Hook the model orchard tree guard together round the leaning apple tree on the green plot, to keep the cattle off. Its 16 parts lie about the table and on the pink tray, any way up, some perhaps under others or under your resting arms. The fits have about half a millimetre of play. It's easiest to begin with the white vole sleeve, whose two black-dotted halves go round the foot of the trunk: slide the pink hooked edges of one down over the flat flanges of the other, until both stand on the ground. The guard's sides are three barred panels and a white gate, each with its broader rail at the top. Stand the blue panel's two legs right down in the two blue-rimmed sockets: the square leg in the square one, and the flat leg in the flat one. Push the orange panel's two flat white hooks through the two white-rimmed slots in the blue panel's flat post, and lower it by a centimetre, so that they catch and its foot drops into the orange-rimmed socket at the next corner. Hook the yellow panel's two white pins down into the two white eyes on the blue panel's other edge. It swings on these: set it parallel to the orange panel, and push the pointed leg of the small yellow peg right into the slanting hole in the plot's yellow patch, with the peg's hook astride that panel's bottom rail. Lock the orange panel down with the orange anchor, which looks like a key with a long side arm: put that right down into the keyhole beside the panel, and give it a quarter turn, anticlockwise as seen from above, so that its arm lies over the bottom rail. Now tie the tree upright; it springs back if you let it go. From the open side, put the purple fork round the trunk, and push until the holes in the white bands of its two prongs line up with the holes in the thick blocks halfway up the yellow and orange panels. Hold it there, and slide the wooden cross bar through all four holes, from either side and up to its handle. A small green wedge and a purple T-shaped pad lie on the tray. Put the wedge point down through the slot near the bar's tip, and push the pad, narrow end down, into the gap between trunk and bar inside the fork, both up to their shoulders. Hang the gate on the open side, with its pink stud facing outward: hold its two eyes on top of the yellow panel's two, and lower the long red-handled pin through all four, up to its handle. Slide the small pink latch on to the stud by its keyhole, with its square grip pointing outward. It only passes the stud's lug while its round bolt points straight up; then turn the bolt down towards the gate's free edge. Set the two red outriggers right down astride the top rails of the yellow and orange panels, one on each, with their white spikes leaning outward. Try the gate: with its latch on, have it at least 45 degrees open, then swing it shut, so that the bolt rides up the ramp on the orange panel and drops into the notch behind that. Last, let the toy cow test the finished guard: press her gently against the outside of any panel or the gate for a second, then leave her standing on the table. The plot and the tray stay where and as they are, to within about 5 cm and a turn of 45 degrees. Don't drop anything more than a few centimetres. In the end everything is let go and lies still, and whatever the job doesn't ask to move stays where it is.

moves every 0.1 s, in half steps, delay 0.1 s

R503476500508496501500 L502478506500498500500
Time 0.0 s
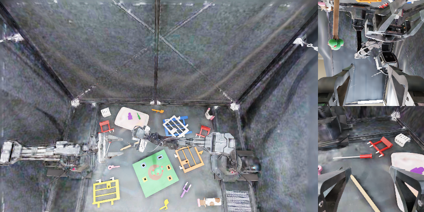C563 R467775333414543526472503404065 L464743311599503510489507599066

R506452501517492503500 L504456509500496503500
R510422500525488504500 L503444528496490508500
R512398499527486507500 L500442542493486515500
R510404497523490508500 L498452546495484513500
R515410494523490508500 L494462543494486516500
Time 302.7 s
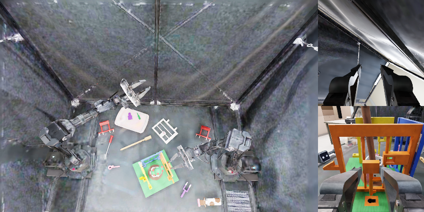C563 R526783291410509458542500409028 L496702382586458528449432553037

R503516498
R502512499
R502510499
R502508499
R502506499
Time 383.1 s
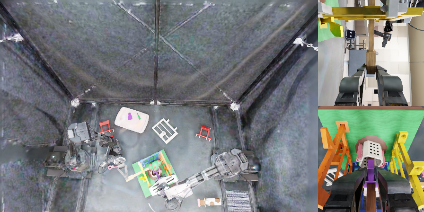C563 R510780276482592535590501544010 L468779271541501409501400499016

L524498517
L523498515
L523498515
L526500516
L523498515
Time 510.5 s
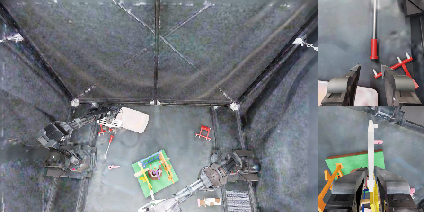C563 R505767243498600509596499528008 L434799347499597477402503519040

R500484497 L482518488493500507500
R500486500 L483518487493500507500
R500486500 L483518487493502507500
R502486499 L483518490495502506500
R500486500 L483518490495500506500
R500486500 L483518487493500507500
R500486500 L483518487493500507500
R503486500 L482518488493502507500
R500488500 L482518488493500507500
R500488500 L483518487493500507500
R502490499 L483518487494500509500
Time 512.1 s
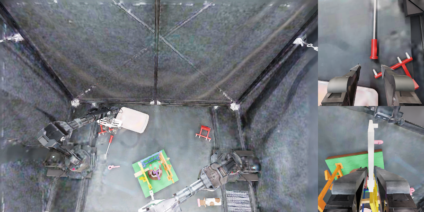C563 R504766243498600508596500528008 L434799347499597477402503519040

R502490499 L483518490495500506500
R501490502 L483518490496500508500
R502490499 L483518490496500508500
R502490499 L483518487493500507500
R501490502 L483518487493500507500
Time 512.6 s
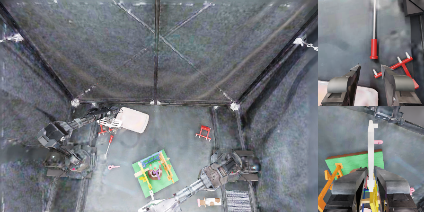C563 R504766243498600508596500528008 L434799347499597477402503519040

R502490499 L483518487493500507500
R502490499 L482518488493500507500
R502490499 L482518488493500507500
R501490502 L483518487493500507500
R501490502 L483518487493500507500
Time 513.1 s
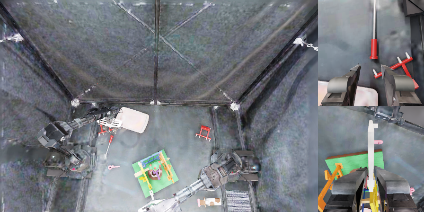C563 R504766243498600508596500528008 L434799347499597477402503519040

R502490499 L483518487493500507500
R502490499 L483518490495500506500
R501490502 L483518490495500506500
R502490499 L486514490495502506500
R502490499 L489514491495500506500
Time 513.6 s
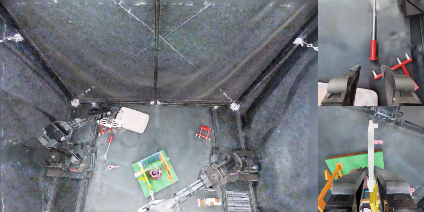C563 R504766243498600508596500528008 L434800346498597476402503519040

R502490499 L489512491496500505500
R502490499 L489510491496500505500
R502490499 L488510494496500505500
R500492500 L488510494496500505500
R500494500 L488512494
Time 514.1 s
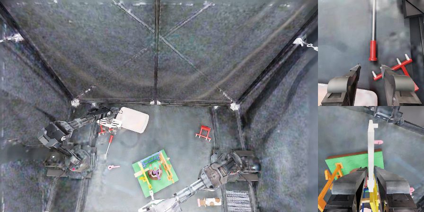C563 R504765243497600508596500528008 L433800346498597476402503519040

R501496502 L490512493
L490512493
L488512494
L488512494
L488512494
L490512493
L490512493
L491508494
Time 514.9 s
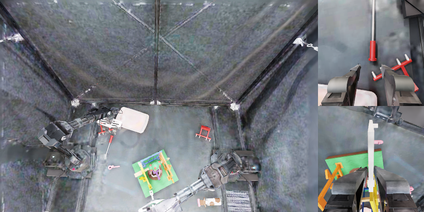C563 R504764243497600508596501528008 L433800346497597476402502519040

L491508494
L491508494
R500506503 L493508493
R499510506 L493508493
R499512508 L493508493
R498514511 L491508494
R498512511 L491508494
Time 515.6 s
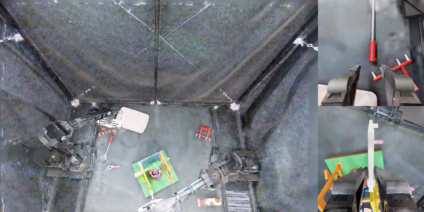C563 R504766244497600508596501528008 L433801346497597475402502520040

R497512510 L494506495
R497510512 L494506495
R498510514 L494506495
R498508511 L496504498
R497504510 L496502498
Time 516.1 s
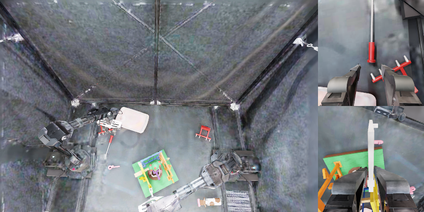C563 R504767246497600508596501528008 L432801345496597475402501520040

R497506510 L496502498
R497504510
R497504510 L496502498
R499504508
R499504508
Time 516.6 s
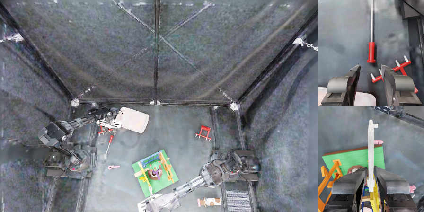C563 R503767248497600508596501528008 L432801345496597475402501520040

R499504506
R500504503
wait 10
R498502501
R500504503
R498506501
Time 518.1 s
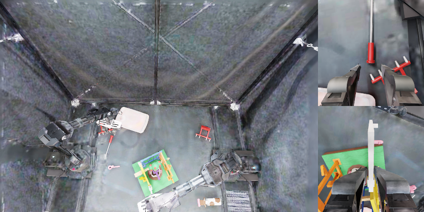C563 R503768249497600508596501528008 L432801345496597475402501519040

R500506500
R500504500
hold
hold
hold
hold
hold
R500500500
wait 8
L502504499
L500510497
L500512497
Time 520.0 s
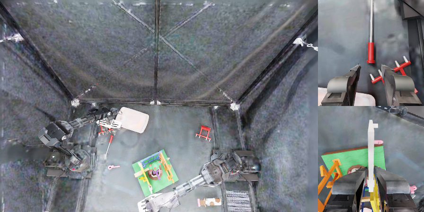C563 R503768249497600508596501528008 L432802345496597475402501519040

L499514496498502501500
L498516494
L498514494
L498514494
L500516493
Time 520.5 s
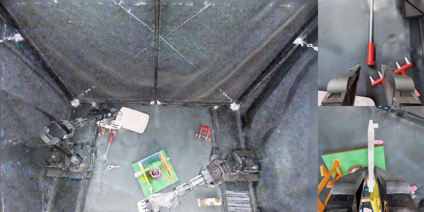C563 R503768249497600508596501528008 L432804345495597474402500519040

L501514494
L501514494
L500516490
L501512492
L501514492
